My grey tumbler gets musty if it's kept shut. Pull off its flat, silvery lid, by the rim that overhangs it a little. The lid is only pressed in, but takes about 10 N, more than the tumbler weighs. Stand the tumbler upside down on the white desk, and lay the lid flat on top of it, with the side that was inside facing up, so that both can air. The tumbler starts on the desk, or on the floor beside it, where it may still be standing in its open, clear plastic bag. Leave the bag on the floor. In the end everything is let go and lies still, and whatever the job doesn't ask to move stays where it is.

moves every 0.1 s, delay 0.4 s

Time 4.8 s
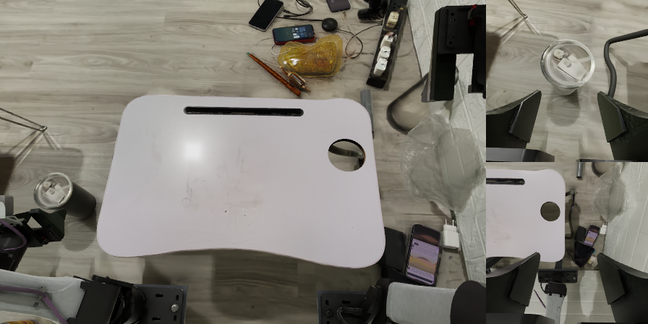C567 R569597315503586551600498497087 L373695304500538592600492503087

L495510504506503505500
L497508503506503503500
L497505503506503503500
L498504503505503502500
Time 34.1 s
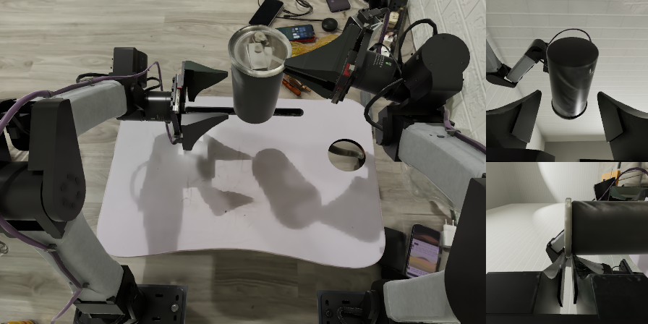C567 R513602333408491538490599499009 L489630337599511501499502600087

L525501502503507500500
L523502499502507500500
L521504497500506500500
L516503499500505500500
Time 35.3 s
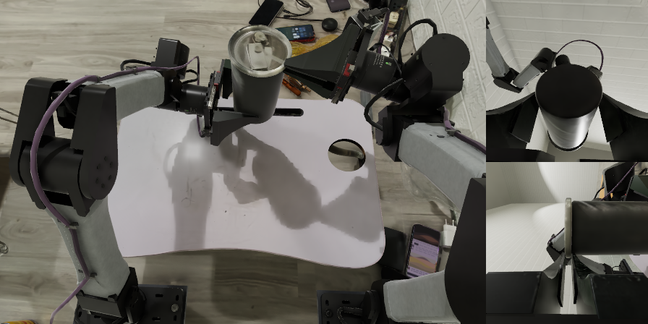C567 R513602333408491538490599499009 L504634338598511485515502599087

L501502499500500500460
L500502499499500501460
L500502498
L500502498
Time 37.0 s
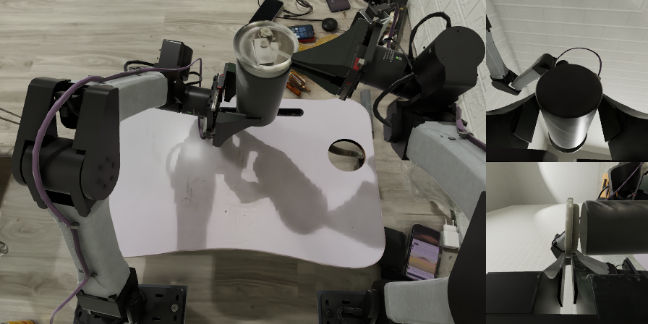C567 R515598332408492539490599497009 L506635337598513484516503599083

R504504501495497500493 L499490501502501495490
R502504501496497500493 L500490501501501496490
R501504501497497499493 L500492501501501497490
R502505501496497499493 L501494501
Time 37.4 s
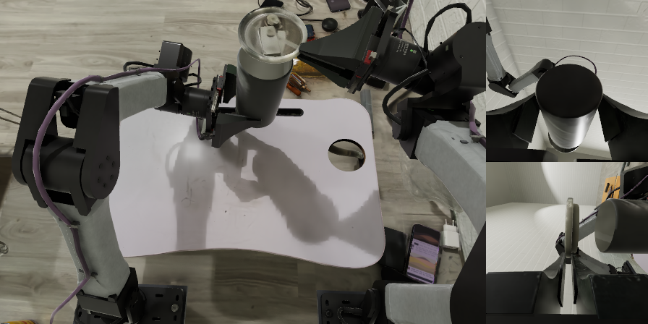C567 R517592331409489540490599504009 L505637337598515485515504599083

R502505502496497499493 L501495501
R502507502496498500493 L501496501
R501508503495499500493 L500497501
R500508504495499500493 L500497501
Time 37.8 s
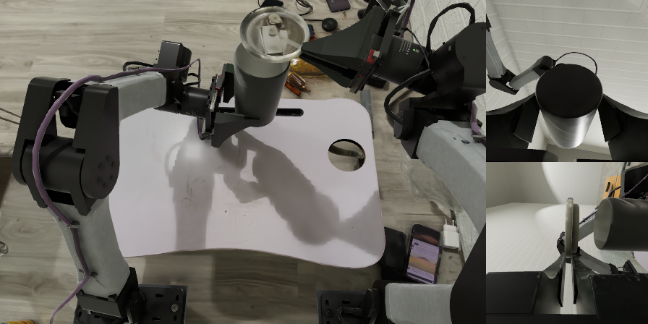C567 R518591331409489540489599503008 L505636337598512484515504599083

R501508505496500500493 L500498500
R501507505496500500493
R501504504
R500502502
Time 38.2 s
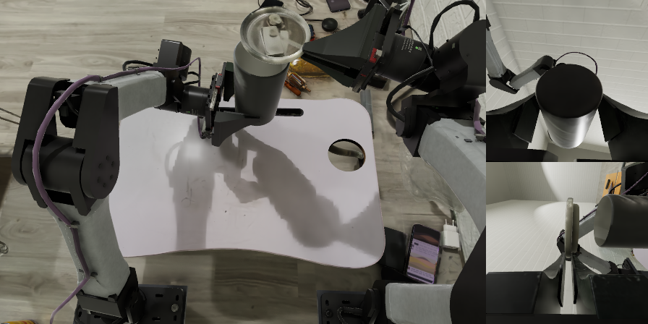C567 R518591330408490537490599503008 L505635338598512484515503599083

hold
hold
hold
R500499500522503491493 L500500499522502496490
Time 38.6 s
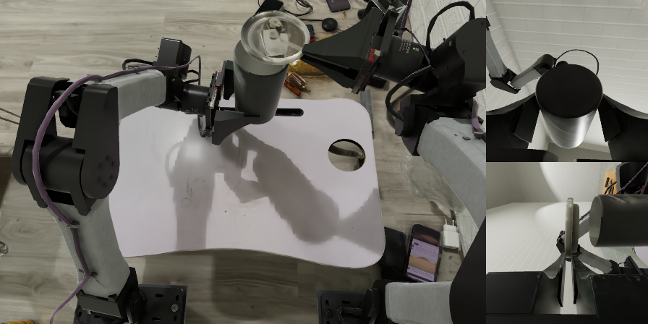C567 R519593331408491538490599498008 L505634338598512484515502599083

R500500500543505483493 L500500499544505493490
R500499499559506476493 L500500500563507490490
R500498498568507472493 L500501501573508488490
R500496496573508470493 L499506496574508488490
R500493495576508469493 L499509495574508489490
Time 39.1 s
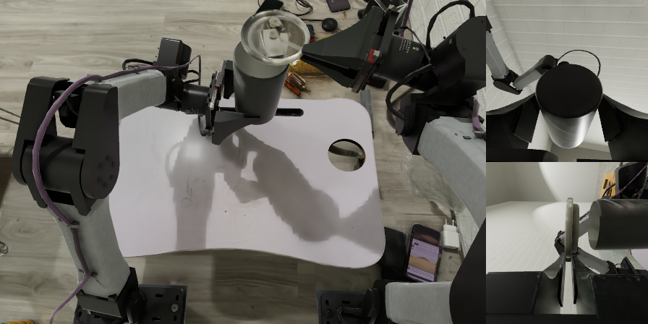C567 R519593331408491538493600507008 L505634338598511484516494598083

R500495497577508469493 L500507495574509488490
R499496498576508469493 L500507497575509489490
R499498499576509470493 L500507497574509489490
R498500498575509470493 L500509496573508489490
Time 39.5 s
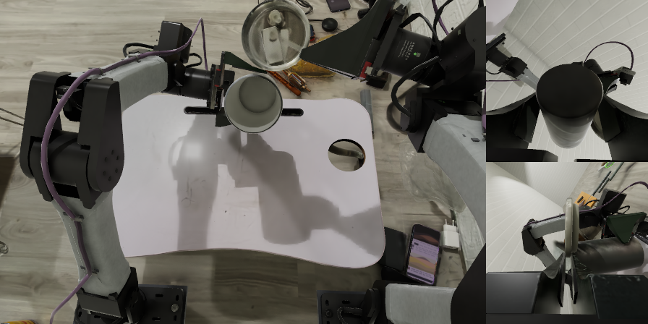C567 R519594332408491537518576562008 L505633339598511485518429568083

R497503499575509470493 L500507496573508489490
R497502500574509470493 L501501496575508489490
R498501500575509470493 L501496495577508489490
R498500499575510470493 L501492494579509488490
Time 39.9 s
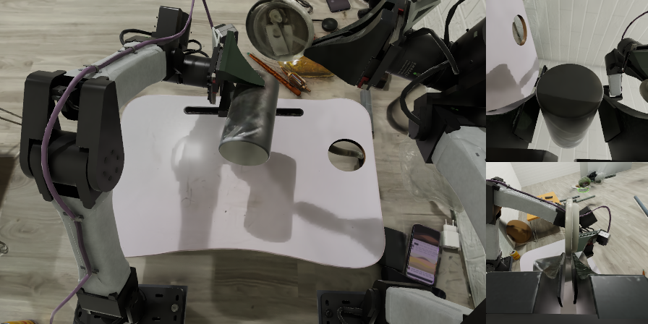C567 R520592332408491537535516592008 L505633339598510485511401506083

R498499498576510470493 L502492494580509488490
R498497498576510470493 L502495495580509488490
R498498496557507478493 L502498491557505492490
R497498494538505486493 L503498493537502496490
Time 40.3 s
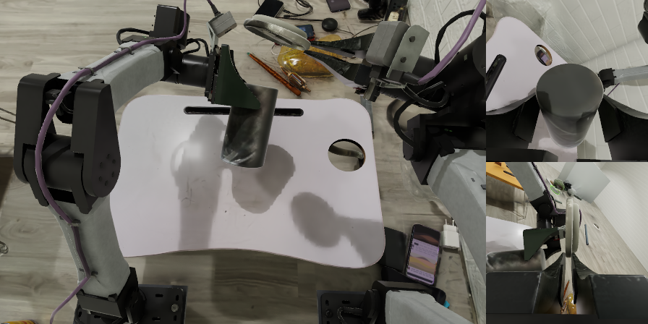C567 R519593331407491536534442574008 L504637339598510485499420440083

R496505492522504492493 L504497493523498499490
R495512490513503494493 L505496496517494500490
R495517488508503496493 L505496496514488501490
R495519488506503496493 L505496500512482502490
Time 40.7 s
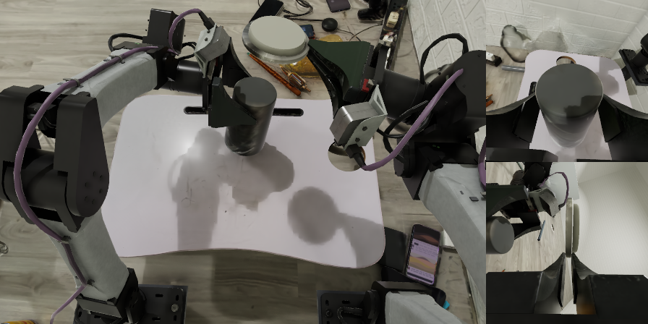C567 R520595332407493537514402516008 L503637338598510485487482403083

R494522488504503497493 L505493507512476501490
R494524489503503497493 L505489514513471499490
R495524489502504497493 L504486519513468494490
R495523489502504497493 L503484521512466491490
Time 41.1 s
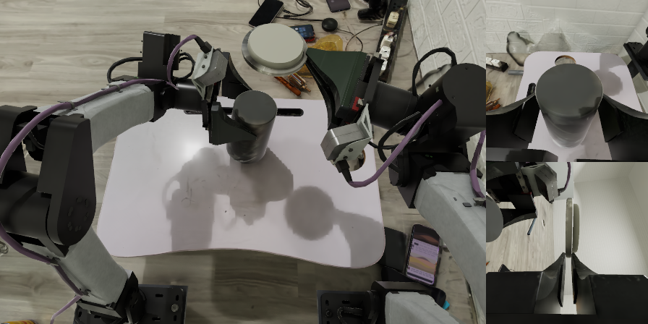C567 R519599331408494539508400505008 L503640331599509488489491401083

R495522489503504497493 L502486523510469490490
R495524489502503497493 L500487523508471490490
R496524489502503497493 L498490524507476492490
R495523489503503497493 L497493524507480493490
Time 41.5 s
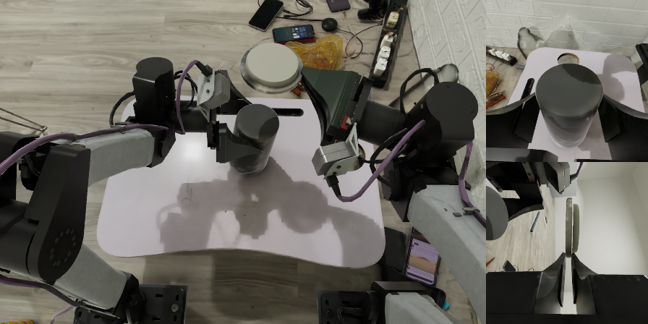C567 R518606329409497540505400504008 L504642327599510500501494400083

R493521491504502497493 L497496523507482495490
R490520494505502498493 L497499521506483496490
R488519498505501499493 L497500519505484496490
R486520501505501499493 L497501519504485497490
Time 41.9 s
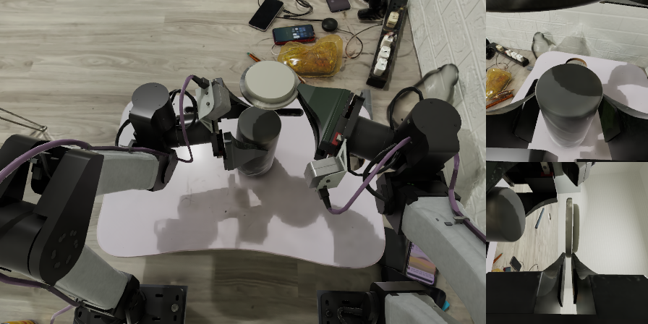C567 R518614328410500543502400505008 L506642327599505515515497401083

R486517502506501500493 L496501518503485497490
R486513502507501500493 L496501517502485498490
R489508500507501501493 L496501517502485498490
R490505498506501501493 L496500517502485498490
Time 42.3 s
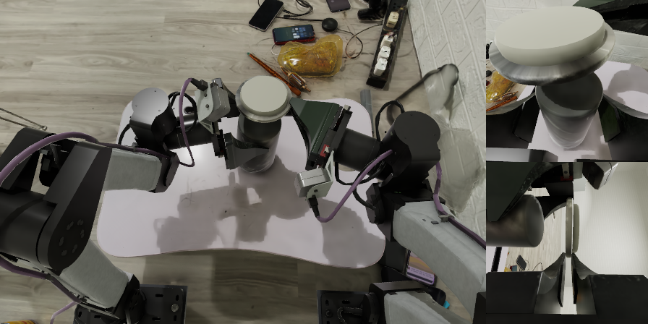C567 R515624327410504544499400508008 L506642328599502517517500401083

R492505494504500501493 L496501514502487498514
R493504492 L497501513503488498506
R494504491 L498500512503489498505
R494504491 L498499513502490499500
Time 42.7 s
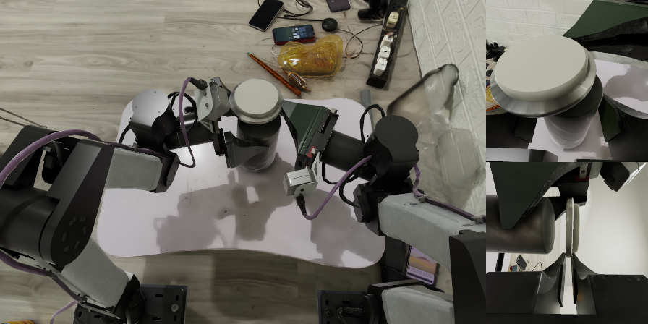C567 R512629330411503546499400504008 L506643329598501520520500402083

R494503491 L497499512501491499500
R495504491 L497500511500492499500
R496504492 L493498508500493499500
R497503494 L490497507500494500500
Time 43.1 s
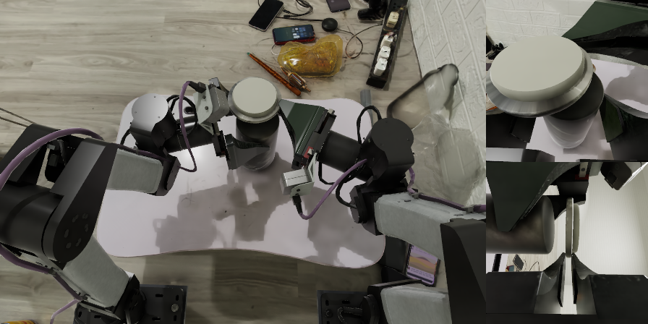C567 R512629330411502547499400502008 L505643330597500523523502403087

R497501496 L480494502500496500500
R498499498 L473490497
R500498499 L464483494
R501498500 L463479491
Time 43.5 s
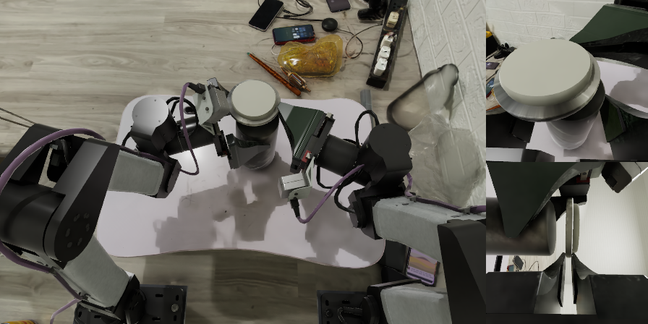C567 R511630329412502547499400502008 L505643331596499527527502404087

R501498500 L468481489
R501498500 L475488487497503501500
R501498500 L482495487494504501500
R501498501 L485498487493504501500
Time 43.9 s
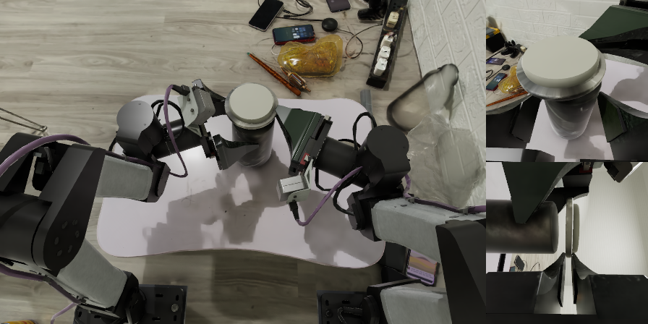C567 R510630328411502546499400502008 L498641331595498531531503405087

R501498501 L486501488493503501500
L487501488492502500500
L488500489493502500500
L488499490493502500500
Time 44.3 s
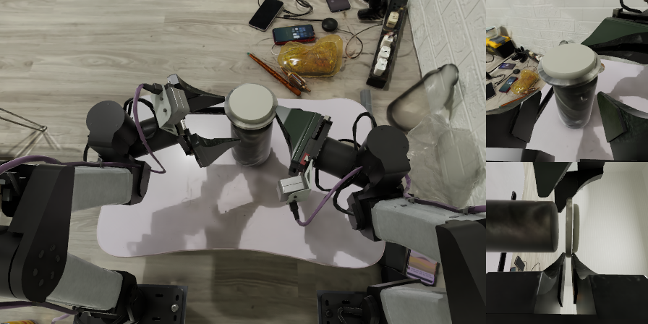C567 R510630328411502546499400502008 L490635330595496532532508406087

L488499491494502500500
L489499490494502500500
L492501491493502500500
L494501492494502500500
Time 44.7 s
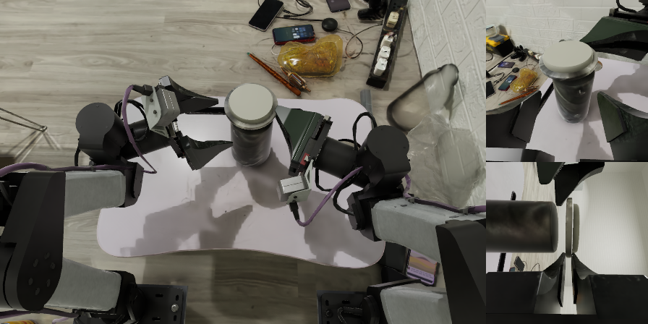C567 R510630328411502546499400502008 L487635328595497532532507405087

L496501493494502500500
L496501494494502500500
L496501494494502500500
L496501495494501501500
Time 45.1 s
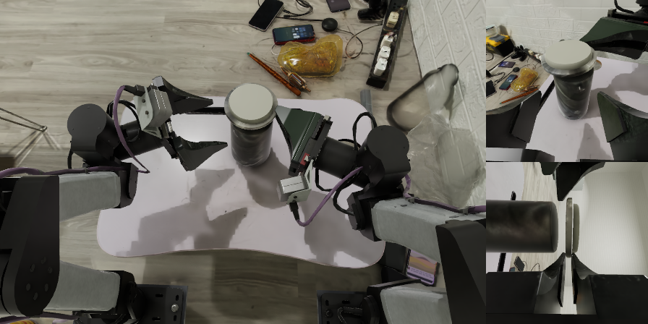C567 R510630328411502546499400502008 L485634327595496531532507405087

L497502495495501501500
L498503497495501500500
L499505499496501500500
L499505500
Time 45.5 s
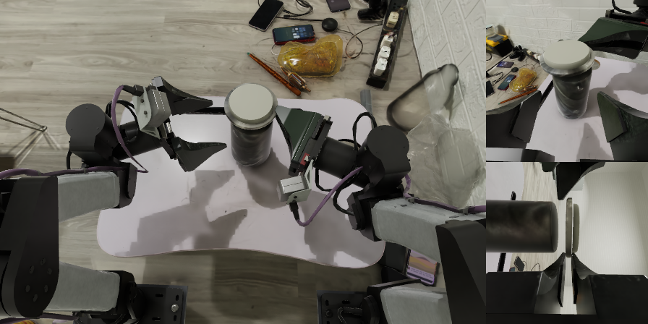C567 R510630328411502546499400502008 L484634327595497530530506405087

L500504501
L500503501
L500502502
L500502502
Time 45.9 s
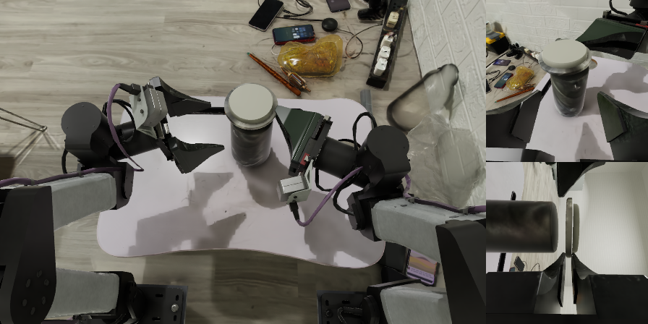C567 R510630328411502546499400502008 L484633325596498529529503404087

hold
hold
L500498501
L500498501
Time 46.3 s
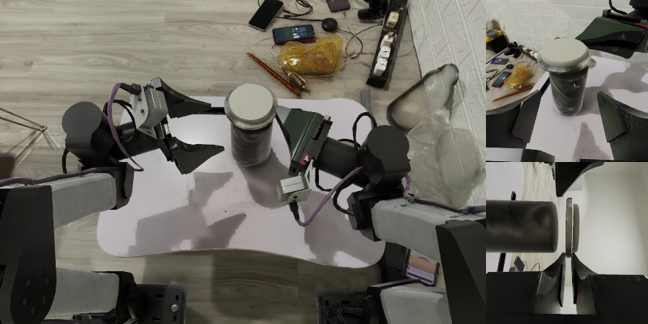C567 R510630328411502546499400502008 L484634325596498529529502404087

L500498501
L500498501
L500498501
L500498501
L500498501
L500498501
L500498501
R499502499 L500498501
R498505499 L500498501
R498509498 L500498501
R498514498
R498515497 L500498501
R498514496 L500498501
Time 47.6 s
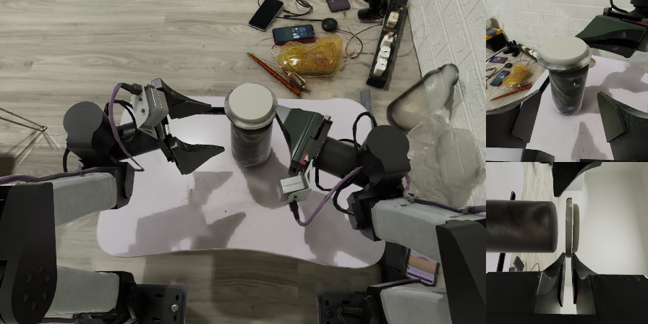C567 R510630328411501546499400502008 L484635325596498529529500404087

R498512495
R499512494
R499512494497500499493
R499513494496500499493
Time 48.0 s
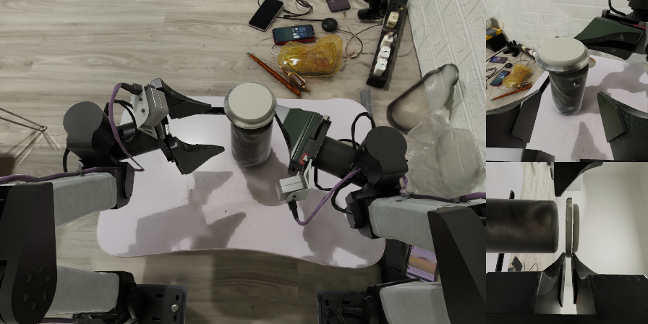C567 R510631329411500545500400500008 L484635325596498529529500404087

R499513495496500499519
R499513495496500499519
R499511496497500499516
R499508498
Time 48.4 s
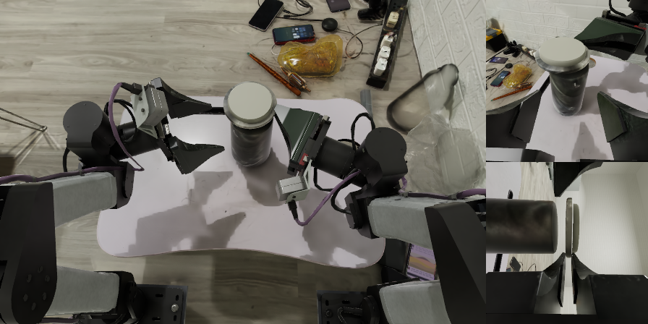C567 R510631329411499545500400499008 L484634326596498529529501404087

R500506499
R500506499
R505506497
R510505494
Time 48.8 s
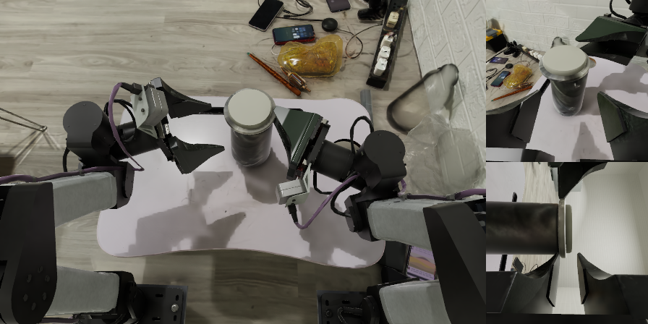C567 R509632327411500545500400500026 L484634326596498529529501404087

R518501490497500500526
R523493490499500500526
R523486489501499500516
R518486488
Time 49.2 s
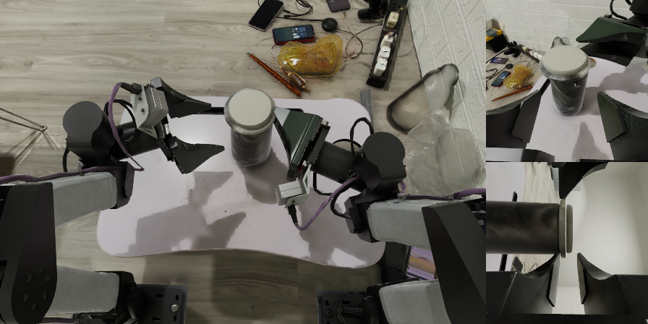C567 R510633327411501545499400500026 L484634326596498529529501404087

R511494489499497500500
R509497490498497500500
R508497492498497500500
R510494493
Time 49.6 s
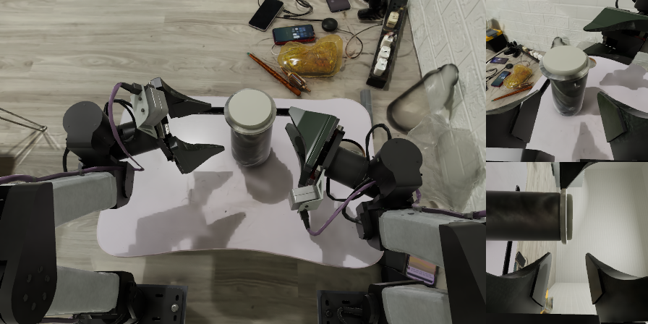C567 R516632325412501548499400501052 L484634326596498529529501404087

R509493493
R509493493
R508494492
R507495493
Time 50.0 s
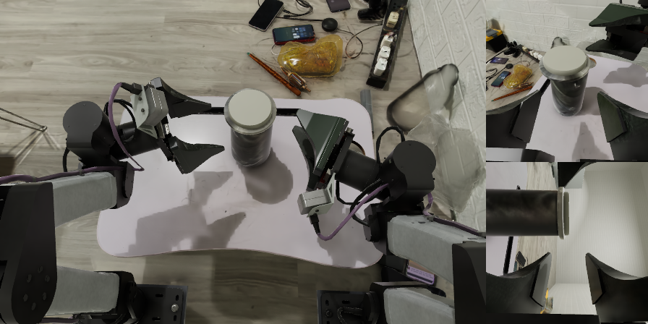C567 R518631323412501547499400502052 L484634326596498529529501404087

R505497495
R503498496
R503499497
R503498497
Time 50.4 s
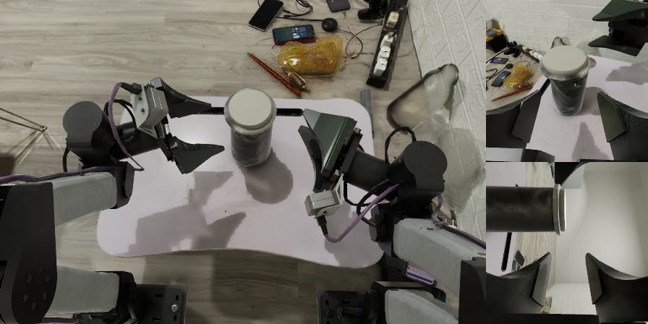C567 R521629322411501546500400501052 L484634326596498529529501404087

R503498498
R502498498
R501498499
hold
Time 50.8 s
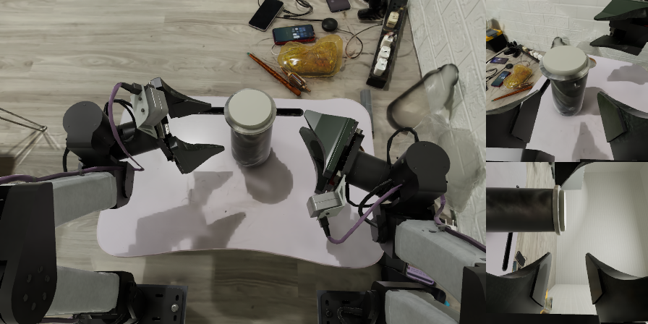C567 R521629321411501546500400502052 L484634326596498529529501404087

hold
hold
hold
hold
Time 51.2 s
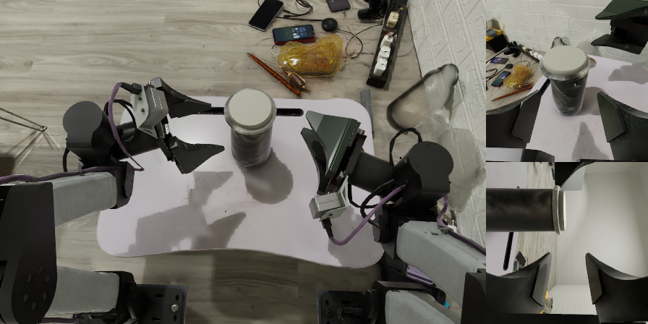C567 R522629320411501545500400502052 L484634326596498529529501404087

hold
hold
hold
hold
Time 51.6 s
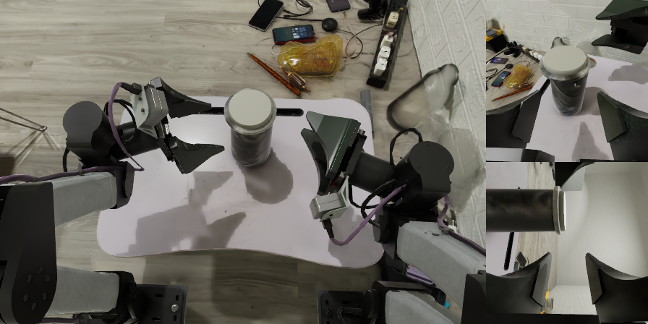C567 R522629320411501545500400503052 L484634326596498529529501404087

hold
hold
hold
hold
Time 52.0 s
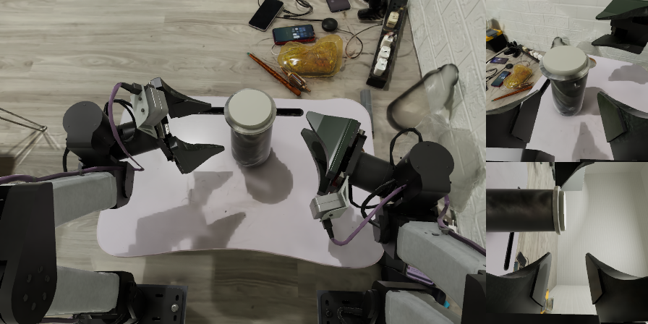C567 R522629320411501545500400503052 L484634326596498529529501404087

hold
hold
hold
hold
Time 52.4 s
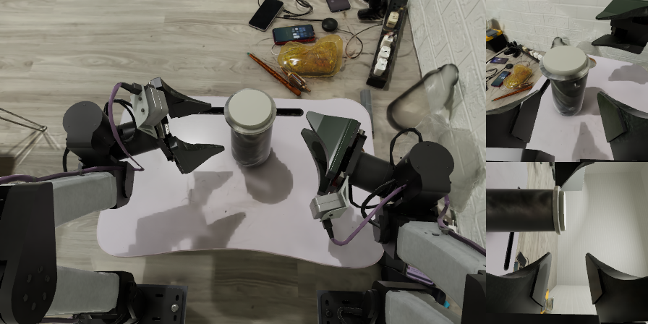C567 R522629320411501545500400503052 L484634326596498529529501404087

done
